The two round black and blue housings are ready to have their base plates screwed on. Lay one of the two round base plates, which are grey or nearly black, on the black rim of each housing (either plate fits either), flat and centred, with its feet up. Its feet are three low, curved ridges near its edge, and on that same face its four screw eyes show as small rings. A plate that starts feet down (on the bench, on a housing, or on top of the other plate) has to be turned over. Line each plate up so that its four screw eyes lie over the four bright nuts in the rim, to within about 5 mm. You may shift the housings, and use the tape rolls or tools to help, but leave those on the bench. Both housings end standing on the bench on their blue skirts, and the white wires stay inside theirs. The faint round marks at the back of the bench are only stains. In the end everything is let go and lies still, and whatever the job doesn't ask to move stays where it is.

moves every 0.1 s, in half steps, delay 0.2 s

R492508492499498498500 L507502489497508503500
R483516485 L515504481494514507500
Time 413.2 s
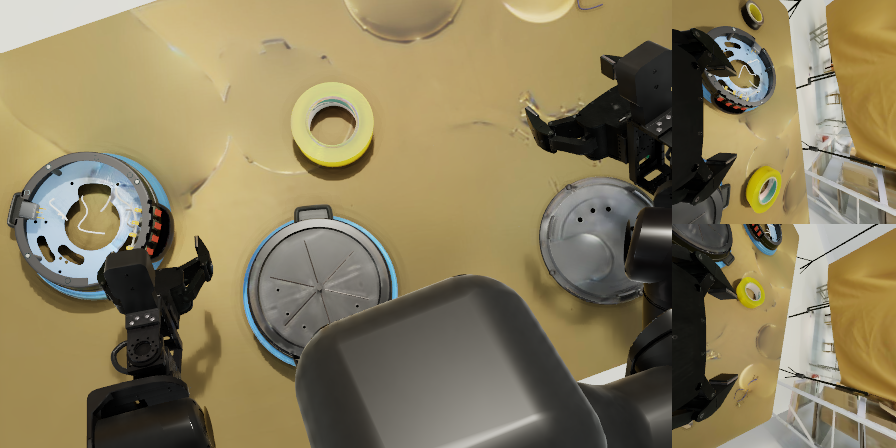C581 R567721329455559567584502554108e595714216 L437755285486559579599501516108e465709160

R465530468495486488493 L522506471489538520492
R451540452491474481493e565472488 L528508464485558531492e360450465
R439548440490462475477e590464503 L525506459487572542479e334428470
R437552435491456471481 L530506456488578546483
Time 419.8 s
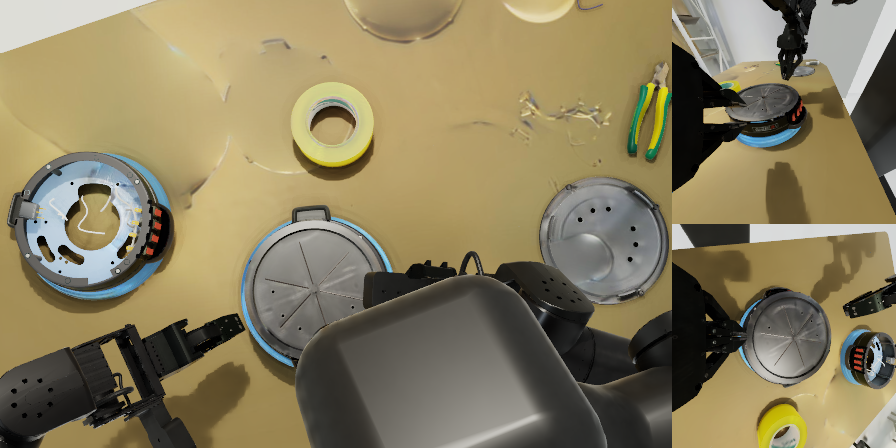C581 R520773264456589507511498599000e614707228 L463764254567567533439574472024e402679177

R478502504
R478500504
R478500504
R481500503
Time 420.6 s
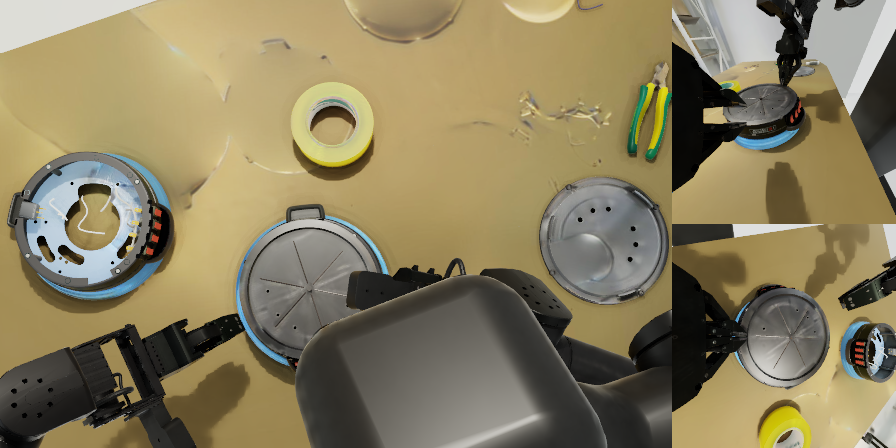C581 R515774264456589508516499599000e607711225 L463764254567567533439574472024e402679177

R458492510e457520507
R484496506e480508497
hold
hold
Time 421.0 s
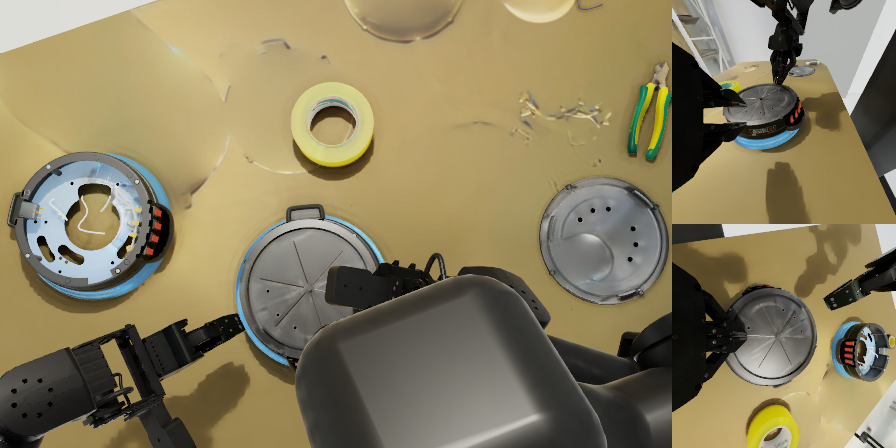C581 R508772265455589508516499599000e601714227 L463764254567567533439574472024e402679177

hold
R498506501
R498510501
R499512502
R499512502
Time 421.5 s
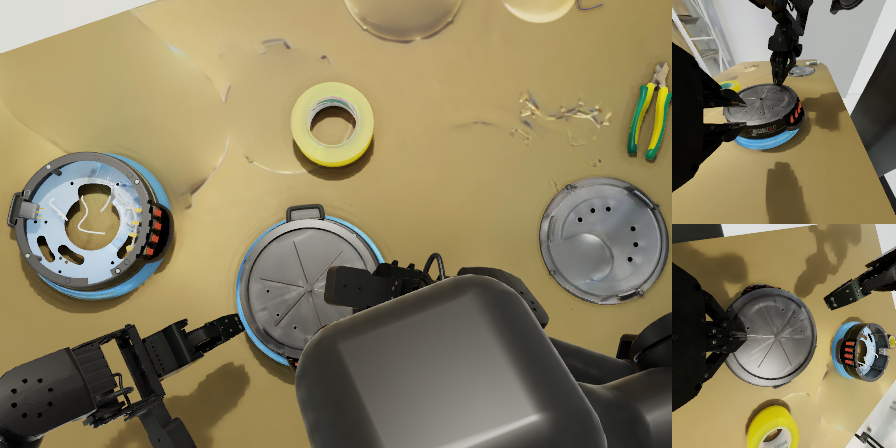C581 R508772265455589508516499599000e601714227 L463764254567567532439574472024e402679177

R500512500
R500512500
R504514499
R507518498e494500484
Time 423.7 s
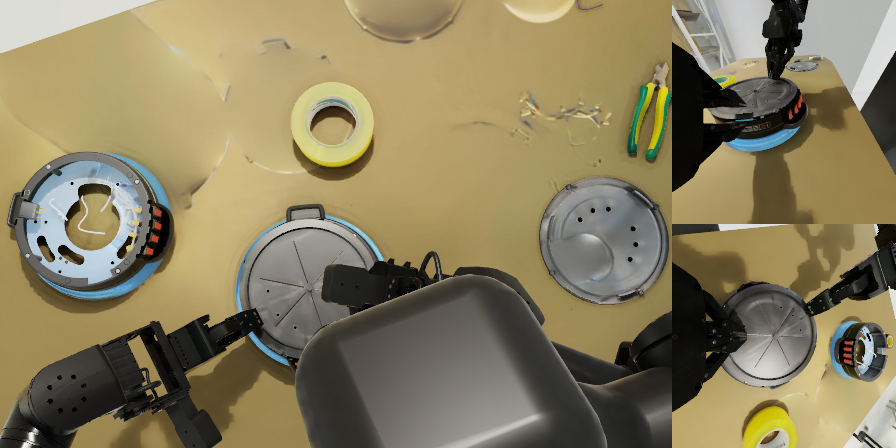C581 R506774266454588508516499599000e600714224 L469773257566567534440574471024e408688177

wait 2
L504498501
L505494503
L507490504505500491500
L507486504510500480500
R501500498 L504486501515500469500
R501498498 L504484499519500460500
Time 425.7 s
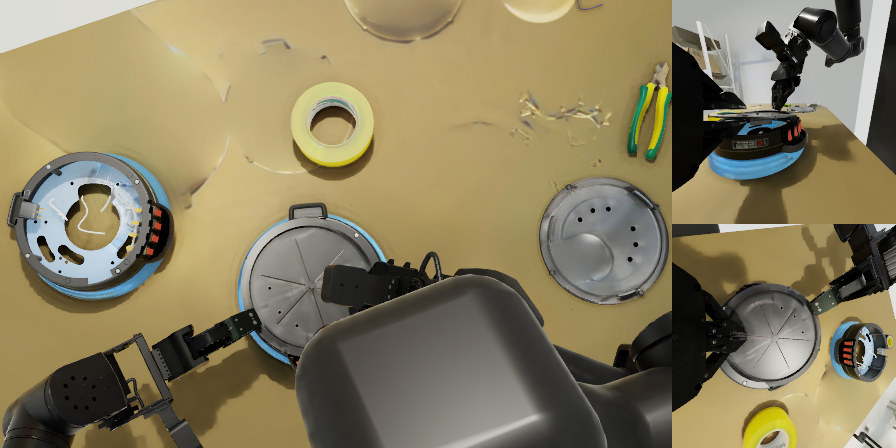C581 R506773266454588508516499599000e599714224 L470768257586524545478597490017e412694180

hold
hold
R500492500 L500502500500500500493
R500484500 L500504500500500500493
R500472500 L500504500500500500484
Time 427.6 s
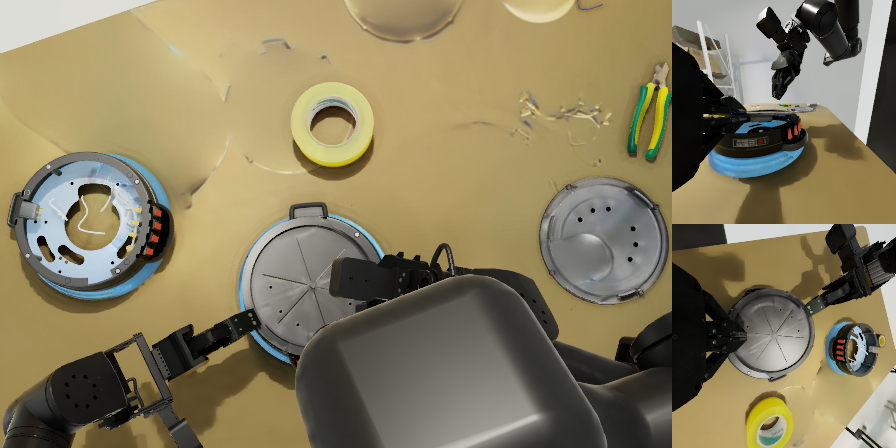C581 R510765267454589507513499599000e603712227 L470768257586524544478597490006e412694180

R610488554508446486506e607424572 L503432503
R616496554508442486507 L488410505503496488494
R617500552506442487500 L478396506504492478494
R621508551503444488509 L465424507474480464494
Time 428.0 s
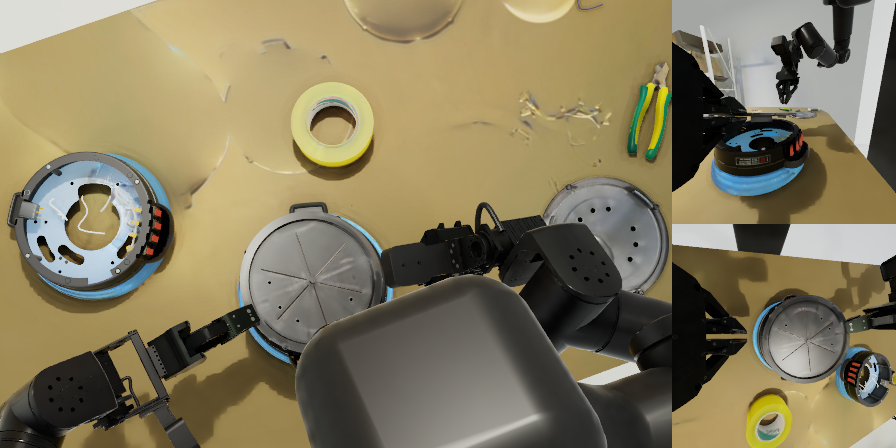C581 R529763275460592494478497597006e622701240 L470758259586521546481598490006e409690178

R620514547503444490508 L461454506446472453494
R613520543502446494512 L460482504438474452494
R605524541499448496509 L460490502440478453494
R597528538497450495512 L462492502443480456494
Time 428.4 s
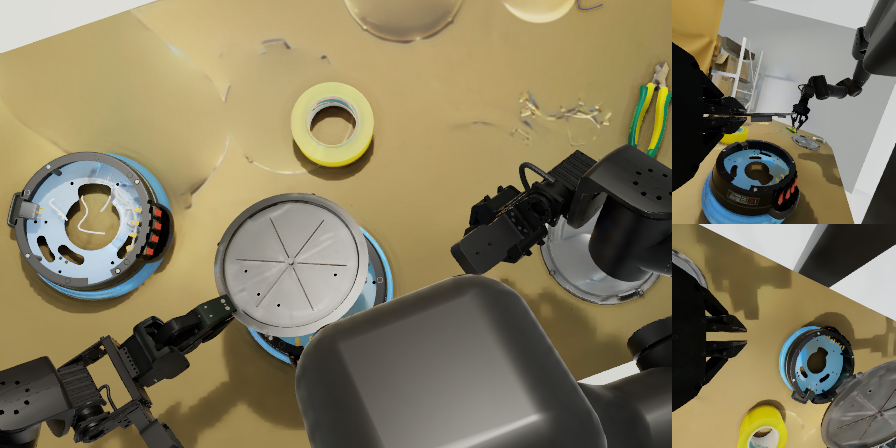C581 R551764282471594481439497579014e636682252 L464743261582509556512594467006e405684177

R593530533497450497508 L460496502447482457494
R581536530496452501509 L463500500451484458494
R575540528493452502505 L462502502453484460494
R560546522495462503500 L462502502455486461494
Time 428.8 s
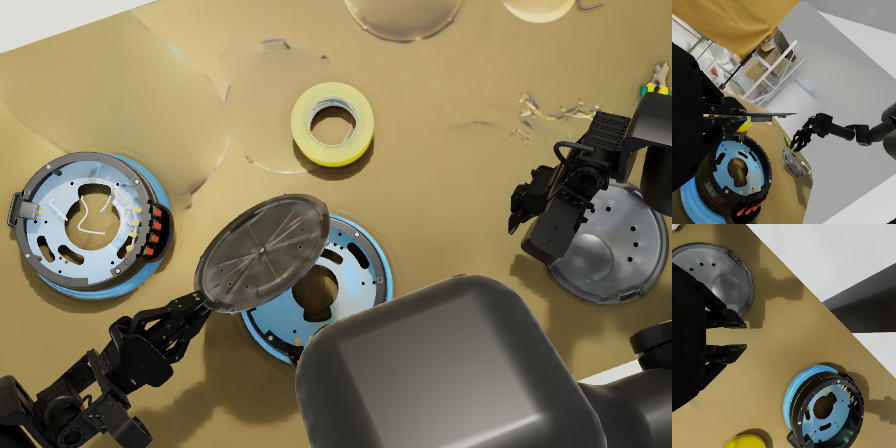C581 R570770288482593469414500550027e637677259 L456741263575507565547564439006e405684178

R552548522497470503500 L462502502455486459494
R534538513498484501500 L460504502453484458494
R520528511498494499500 L460502502452482456494
R507514506 L456500503451480452494
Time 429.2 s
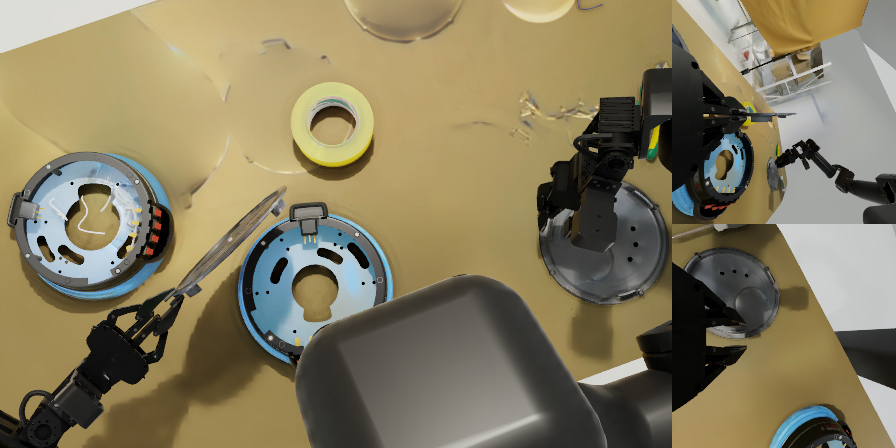C581 R583779291489591461403500526030e631684264 L446741265569508572569523432006e403680178

R499504504 L453502504449480449494
L449504505446478446494
L446502508445474442494
L444502510446472440494
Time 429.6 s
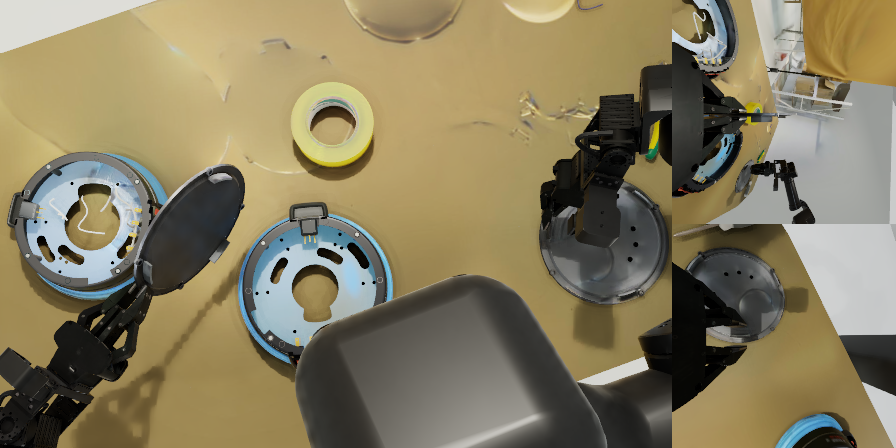C581 R585782292490591460403500524030e628686265 L435742267560512579579472445006e399672177

L443502514446470438494
L440500517451468437494
L439498519452466438494
L435500520457464437494
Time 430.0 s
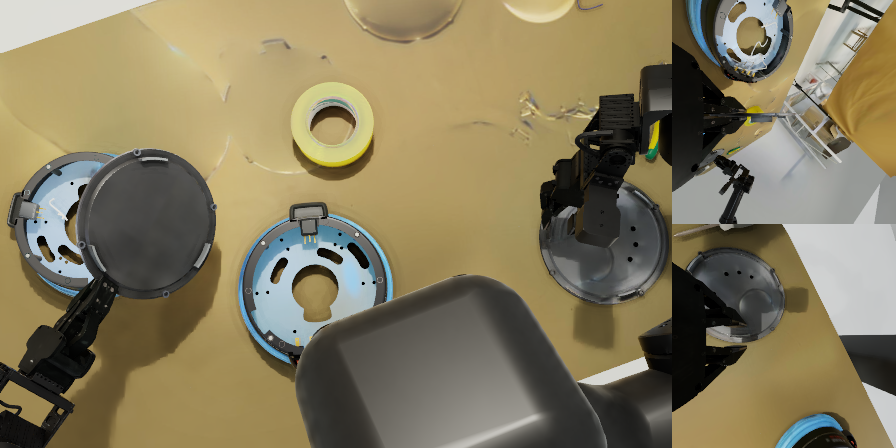C581 R585782292490591460403500524030e628686265 L422745269548521585562423484006e395660178

L432500521461460438494
L426504522470464459494
L422506523479470478494
L437504518490482491494
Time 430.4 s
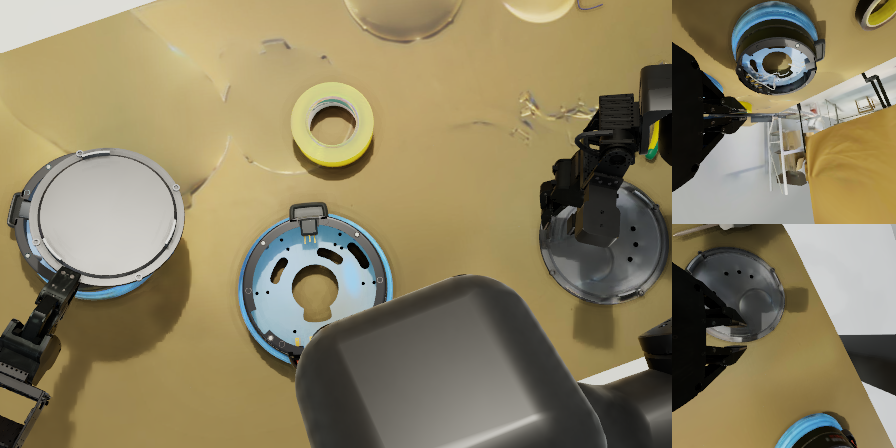C581 R585782292490591460403500524030e628686265 L409746273535530589520405524006e393655180

L458502511498492499494
L480500507
L493500504
L499498504
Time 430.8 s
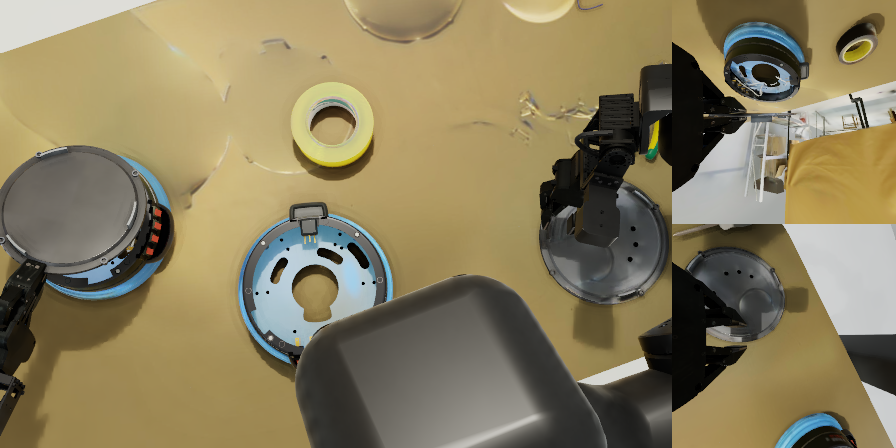C581 R584782292490591460403500524030e628686265 L399748275527534590510406532006e393655180

hold
L498498501
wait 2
L498502506
L497508510
L498526514
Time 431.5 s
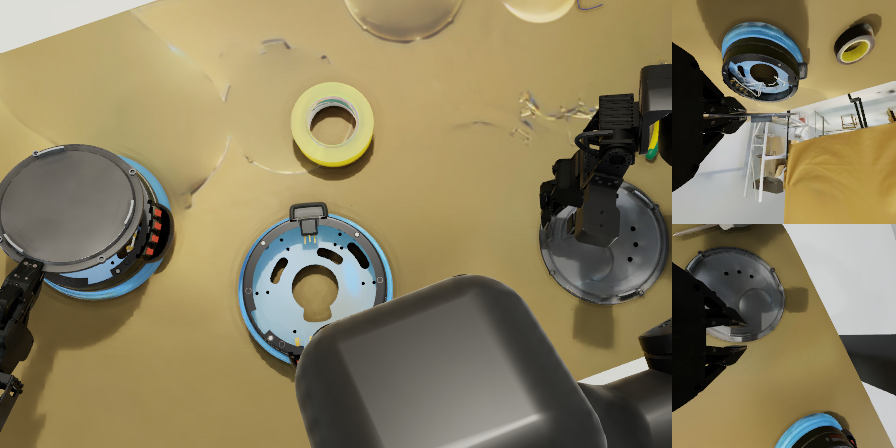C581 R584782292490591460403500524030e628686265 L398748276527534590510406532006e394657180

L498540514
L498550508499498502494
L495552503498498501494
L496556493487498503494
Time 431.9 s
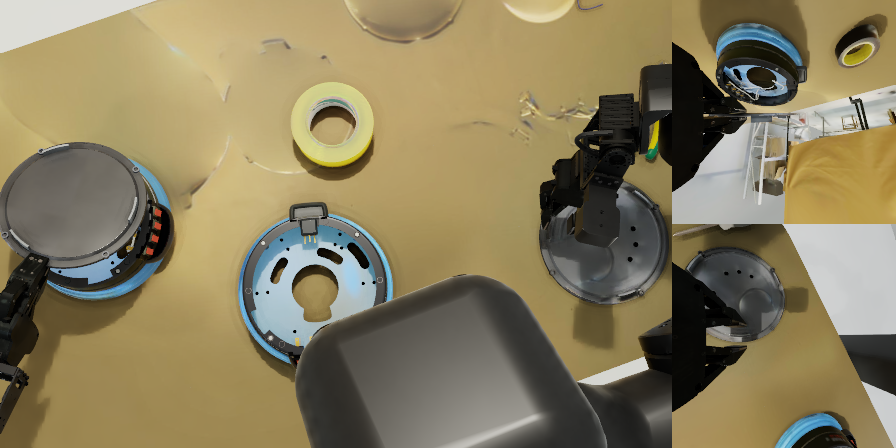C581 R584782292490591460403500524030e628686265 L398754278527534590511406533006e395663181

L493554486480498507494
L493552480478500506494
L496552478478500506493
L497540481484500506493
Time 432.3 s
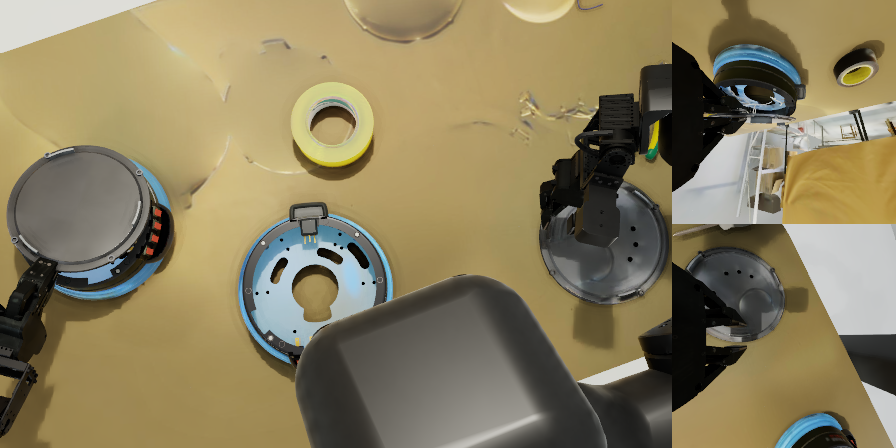C581 R584782292490591460403500524030e628686265 L397764277525543587513410541007e397669181

L498528485491500504492
L499520487494500500492
L501514490
L503510490
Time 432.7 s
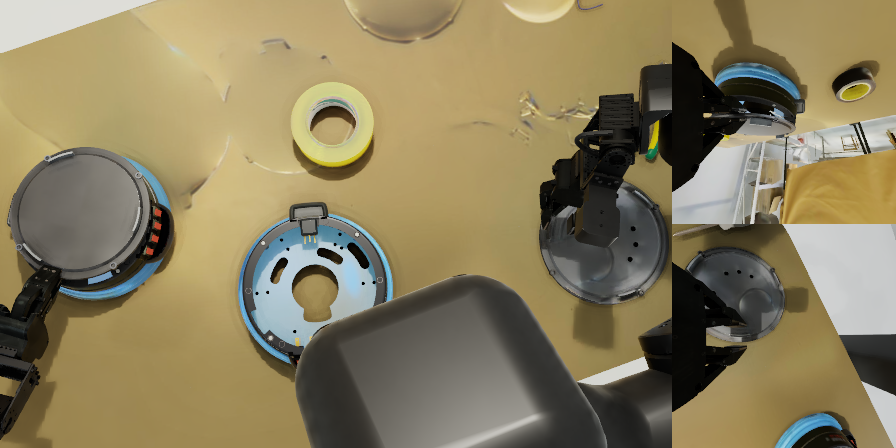C581 R584782292490591460403500524030e628686265 L396770275523551583515414549008e397671181

L502508492
L502508492
L502508492
L502508492
L502508494
L502506494
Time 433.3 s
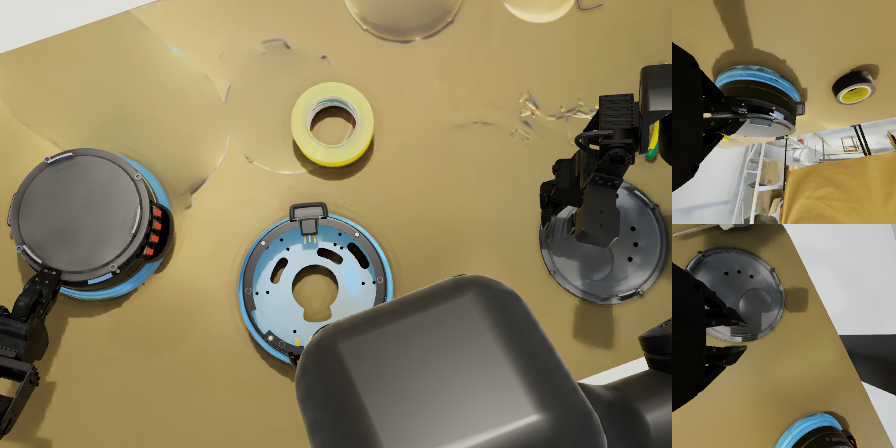C581 R584782292490591460403500524030e628686265 L396770274523552582515414549008e397671181

L501504496
hold
hold
hold
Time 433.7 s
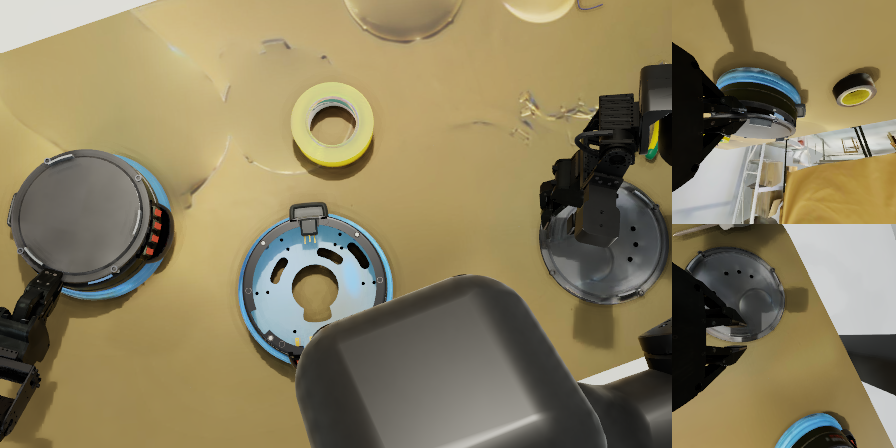C581 R584782292490591460403500524030e628686265 L396771273523552582515415550008e397671181

L501500496
L504500493500496500492
L501498496
hold
L497496503
L497496503
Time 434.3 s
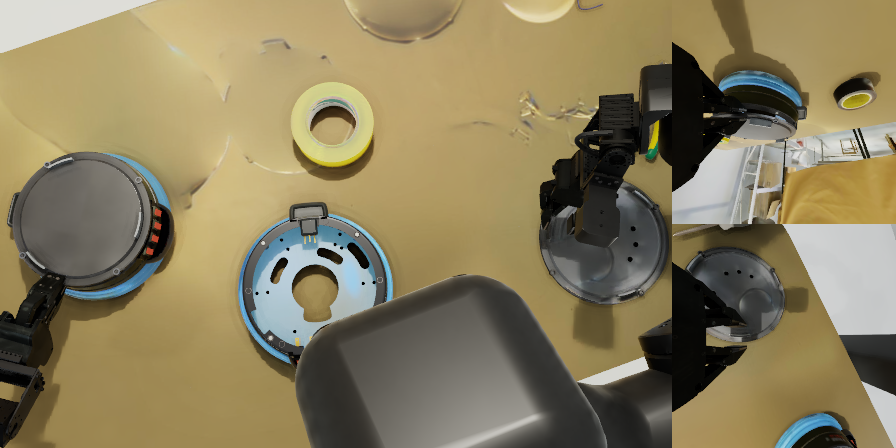C581 R584782292490591460403500524030e628686265 L397772272522553582514415551008e397671181

L497494503
L497496503
L499496504
L499496504
L499498502
L499498502
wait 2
L501496502500500500514
L501494504498500501506
L500496500
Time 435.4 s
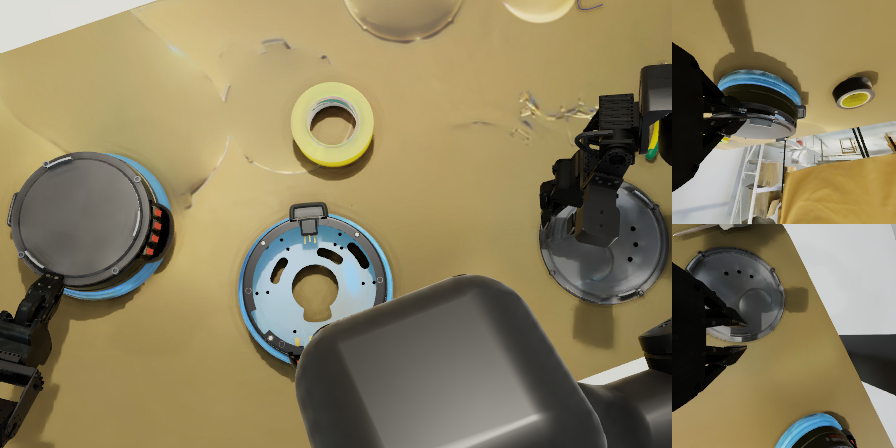C581 R584782292490591460403500524030e628686265 L397771273522552582514415550009e397670181

L499498496
L497500487
L496500484
L494496476
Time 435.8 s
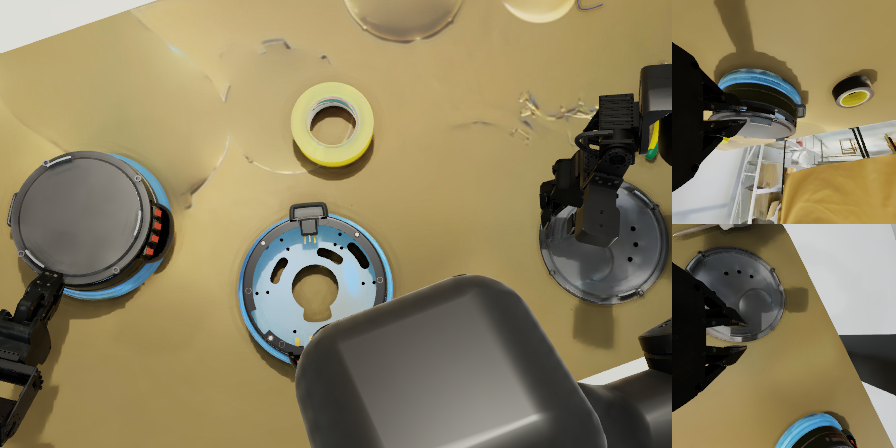C581 R584782292490591460403500524030e628686265 L397770272522553582515415551015e397669180

L494492467496500501500
L494466467487500503509
L498438475482500504509
L501434488484502504515
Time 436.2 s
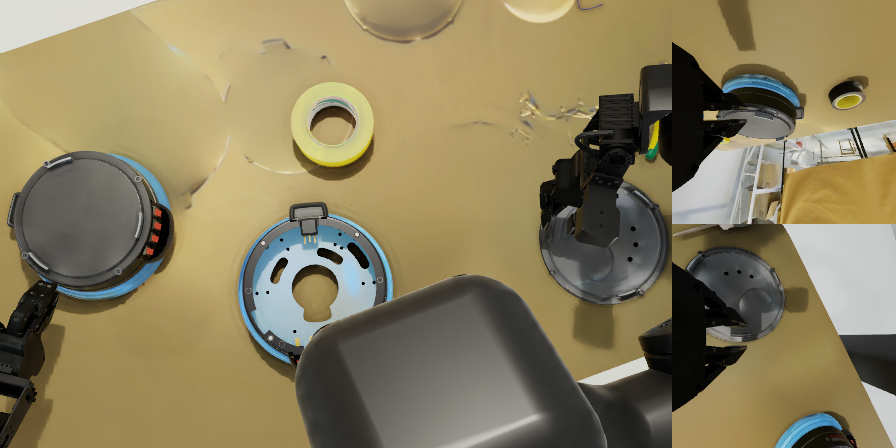C581 R584782292490591460403500524030e628686265 L395768268521555581515416553015e395664180

L506448493484504504511
L505474495491502502507
L502490501
L504502499
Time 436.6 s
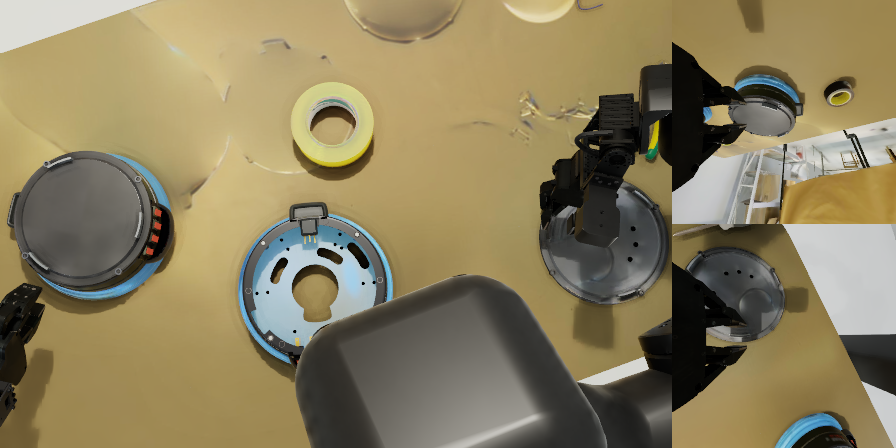C581 R584782292490591460403500524030e628686265 L394757265520564575517423561030e392647181

hold
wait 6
R501508502
R503516505
R501530504499500502500
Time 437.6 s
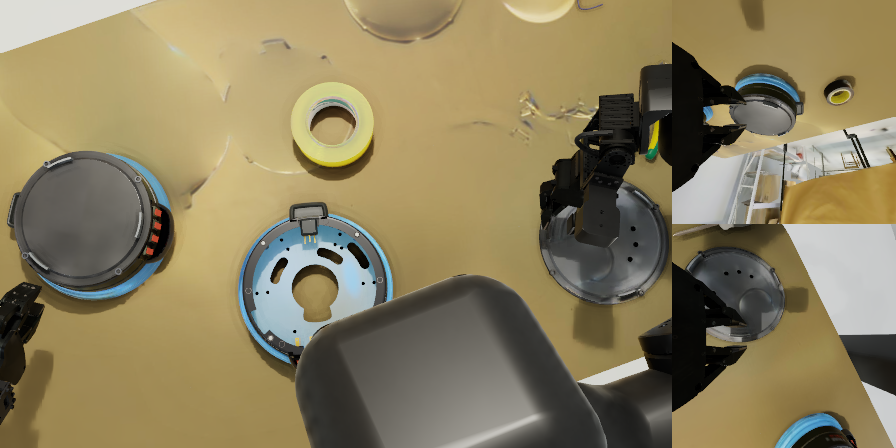C581 R584782292490591460403500524030e628686266 L395756265520564574517423562031e392646182

R499538504
R500532500
R500522500
R500512500
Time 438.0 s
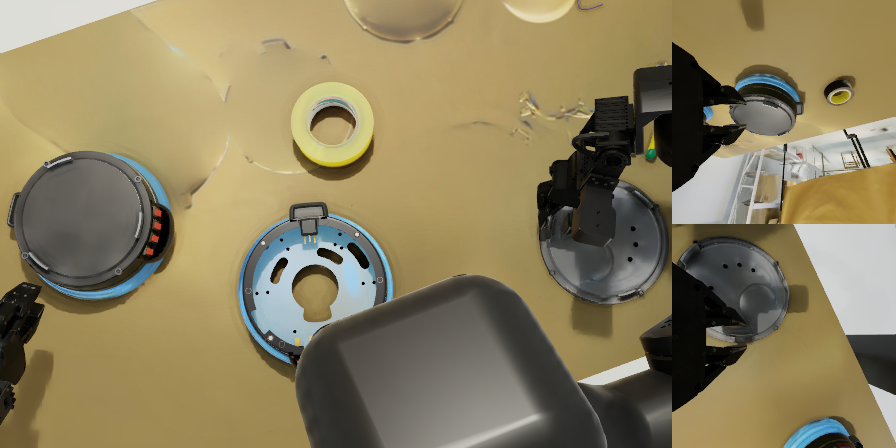C581 R585788293489591460403499524030e625689267 L395756265520564574517423562031e392646182

R500508500
R500504500500500500469
R500502500500500500469
R500500500500500500480
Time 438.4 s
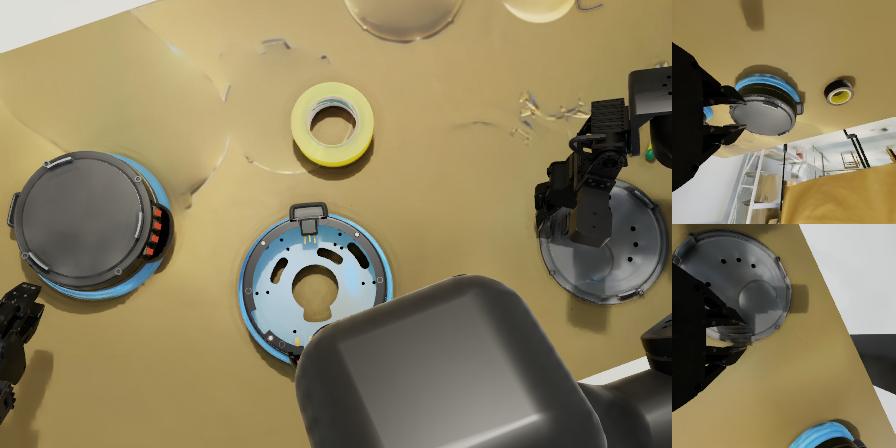C581 R585790293489591460403499524025e623691267 L395756265520564574517423562031e392646182

R501500498500500500490
R501500498500500500490
R500500500500500500490
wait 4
R500488500
R500476500
R496446501
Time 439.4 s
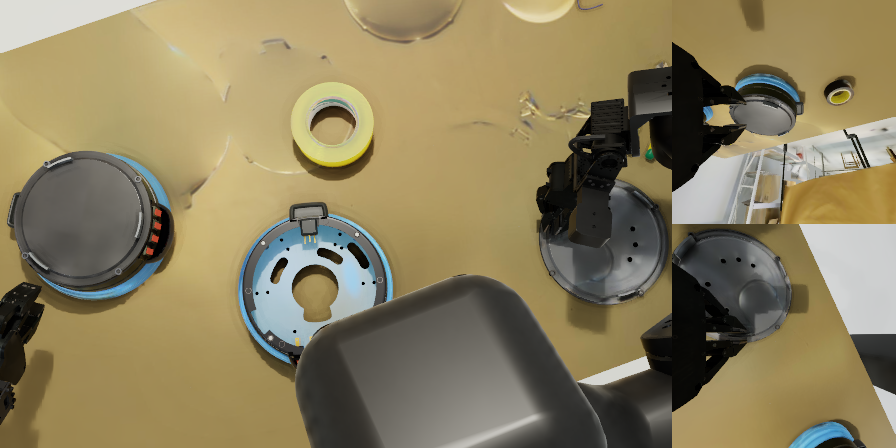C581 R584790293489591460403499524011e623690267 L395756265520564574517423562031e392646182

R492422498
R469406498502522501490
R447402496500544500490
R425420488498552499490
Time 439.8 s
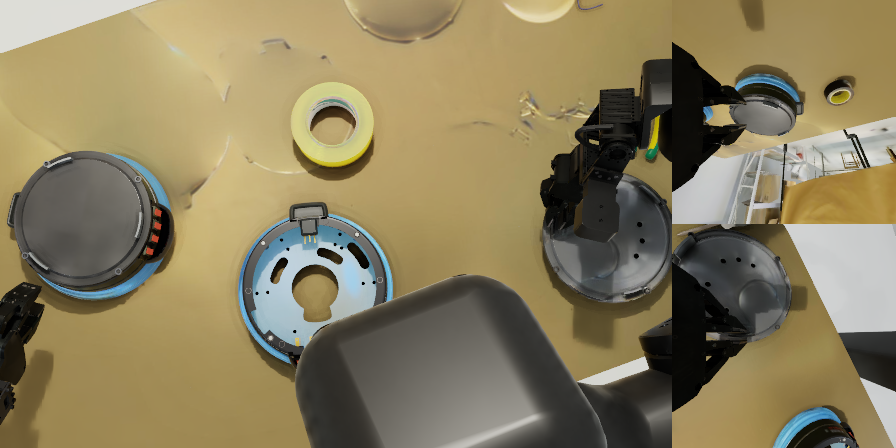C581 R582778294487591461404499528011e629684265 L395756265520564574517423562031e392646182

R408440488498552499490
R386458484498550501490
R375468487499550502490
R362478488499546504490
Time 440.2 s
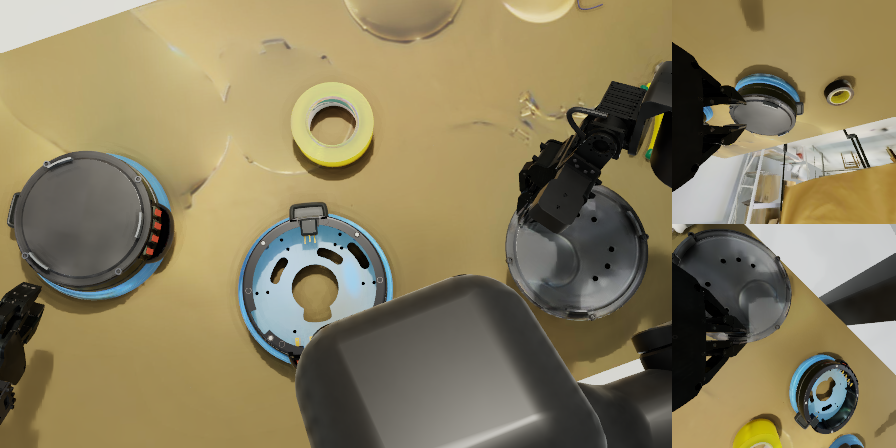C581 R566763294474592469422500563011e636676261 L395756265520564574517423562031e392646182

R360486489499542504490e438608475
R356494490499540504490e414618479
R354498490498540506490
R355502492499538504490
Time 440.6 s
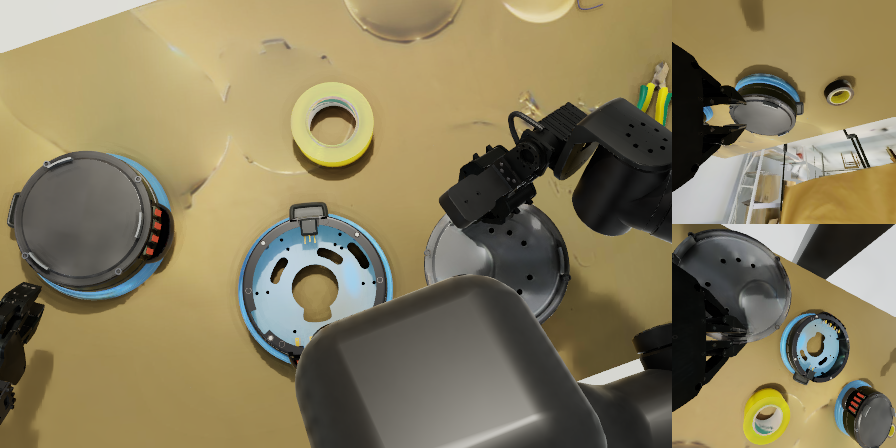C581 R541761294466592480448500585011e628690258 L395756265520564574517423562031e392646182

R355508492499536504490
R359516491499536504490
R365522493499536502490
R389524491499524502490
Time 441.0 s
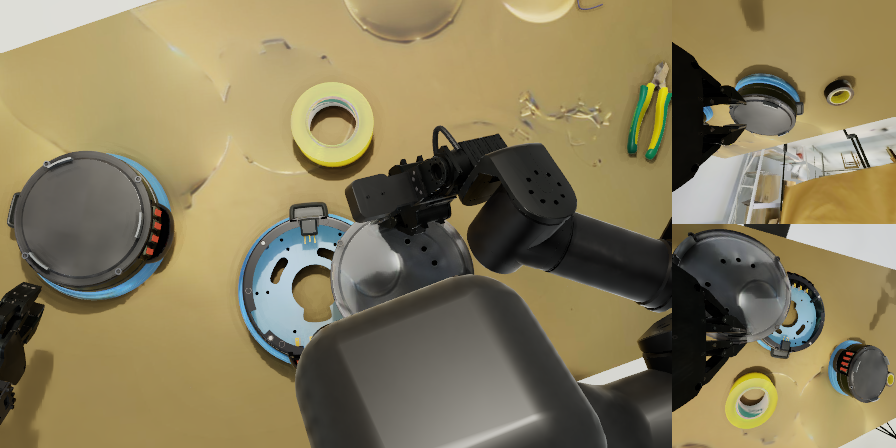C581 R513763293460591491475499597011e606708256 L395756265520564574517423562031e392646182

R407524492499512502490
R443520497498506499490
R461512498
R484506500
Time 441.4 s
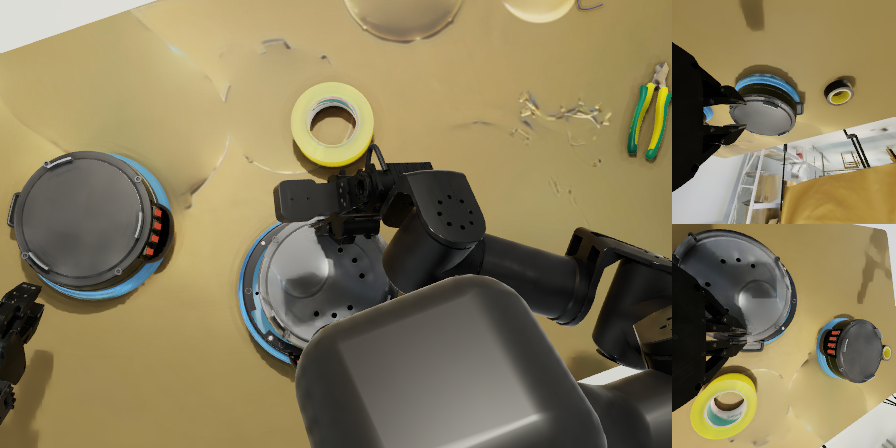C581 R493768292459591497491499600011e585716255 L395756265520564574517423562031e392646182

R492502498
hold
R497498497
R497498497
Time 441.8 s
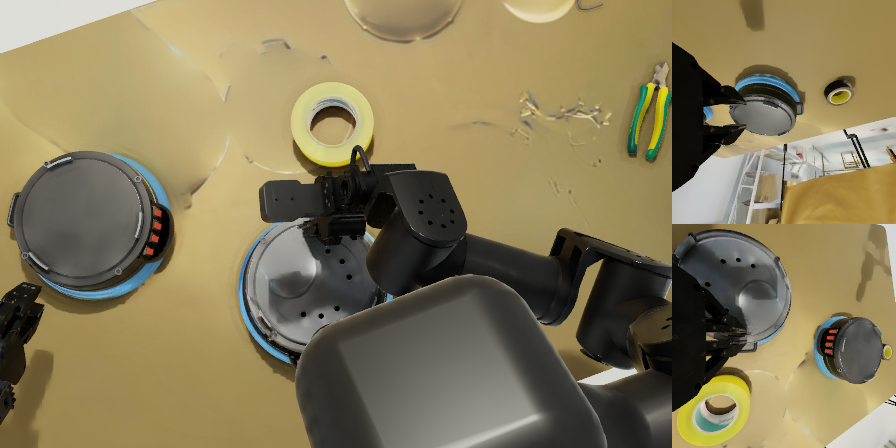C581 R490769292459591497492499600011e581716255 L395756265520564574517423562031e392646182

R497498497
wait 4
R500506500500502500490
R501512498500504500490
R503516497
R502514499
R502510501
R502508501
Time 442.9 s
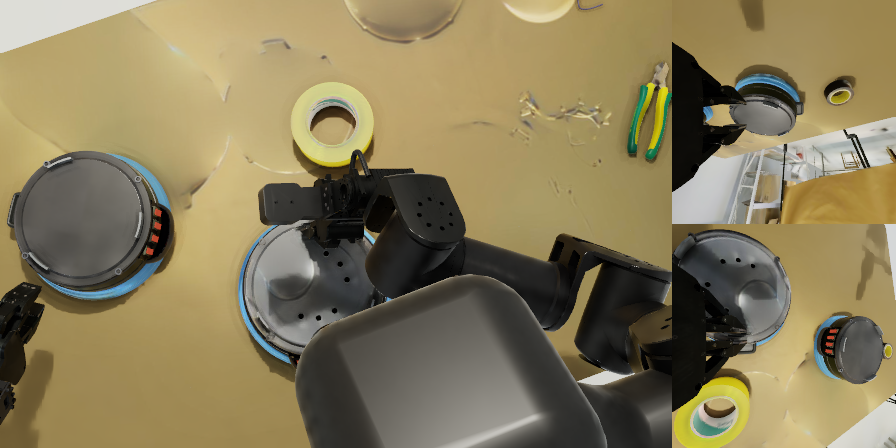C581 R490771292459591498493499600011e581717254 L395756265520564574517423562031e392646182

R502506501
Re506498508
Re506498508
R503500503
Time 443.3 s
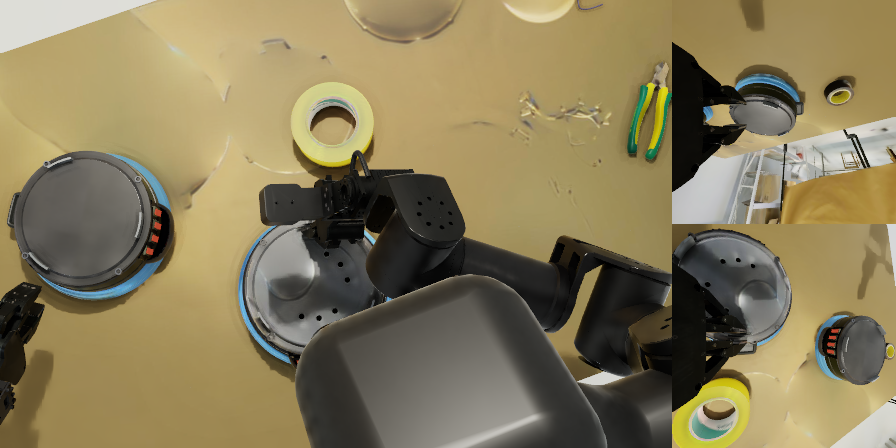C581 R490772292459591497493500600011e581717253 L395756265520564574517423562031e392646182

hold
hold
hold
hold
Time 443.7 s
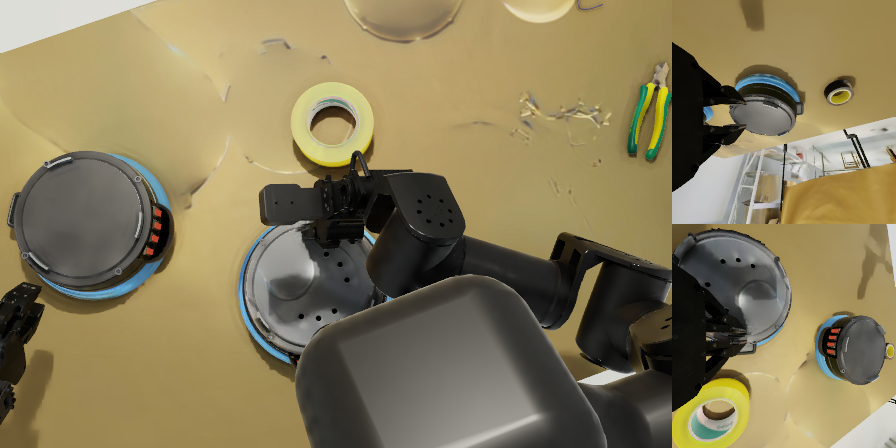C581 R490772292459591498493499600011e581716254 L395756265520564574517423562031e392646182

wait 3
R500500500500500500522
R500500500500500500522
R500500500500500500518
R500500500500500500505
hold
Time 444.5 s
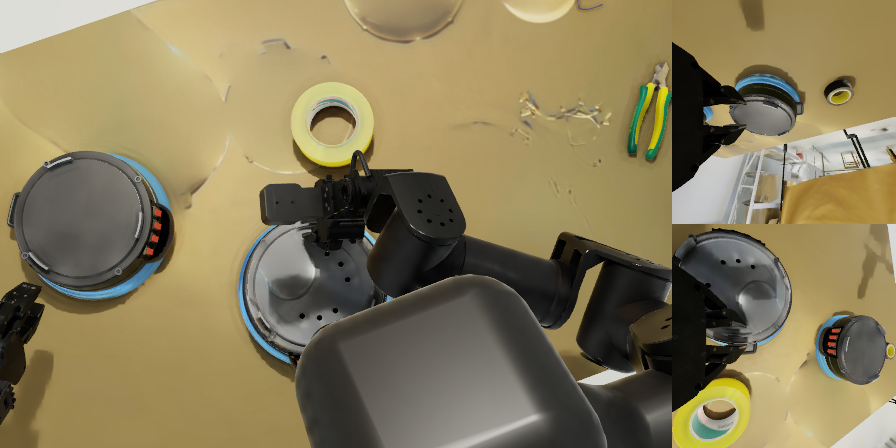C581 R490772292459591498493499600029e581716254 L395756265520564574517423562031e392646182

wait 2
R500488500
R500476500
R498450501
R499434502
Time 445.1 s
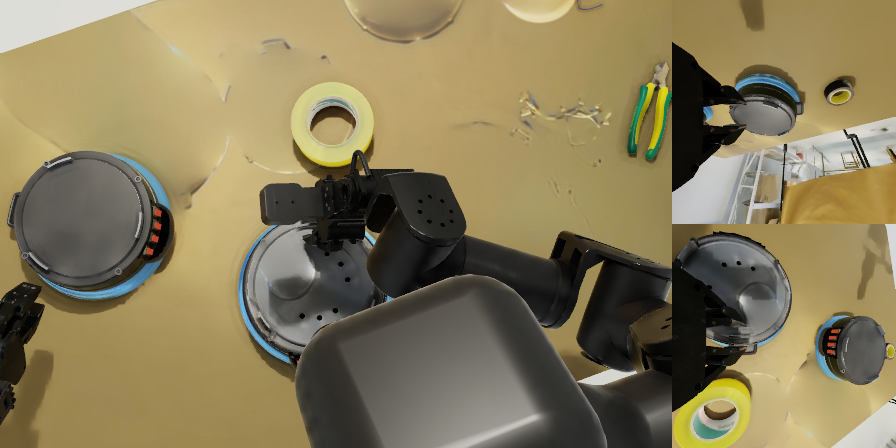C581 R490771292459591497493500600031e581716255 L395756265520564574517423562031e392646182

R497436505
R497448505
R498472501
R498490501
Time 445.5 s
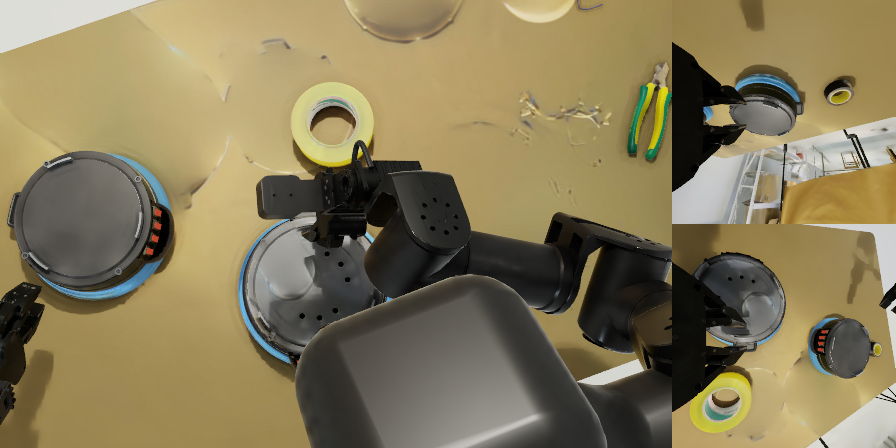C581 R490760292459591497493500600031e581715260 L395756265520564574517423562031e392646182

R502500501
hold
hold
hold
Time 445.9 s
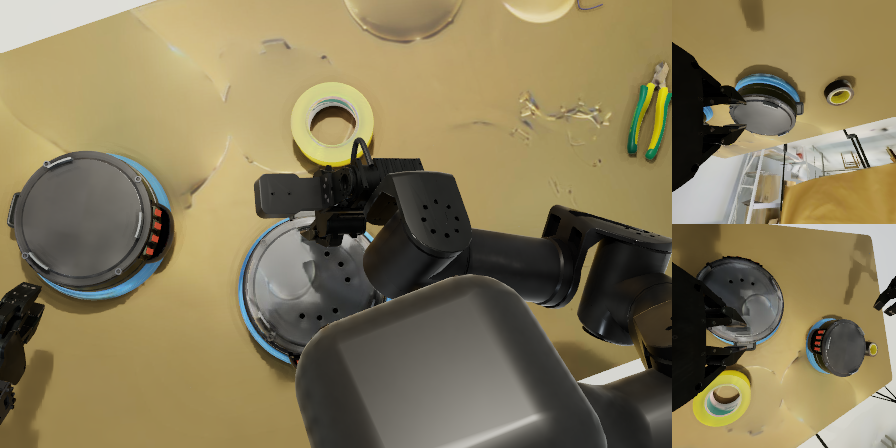C581 R490757292459591497493500600031e581714262 L395756265520564574517423562031e392646182

hold
hold
hold
hold
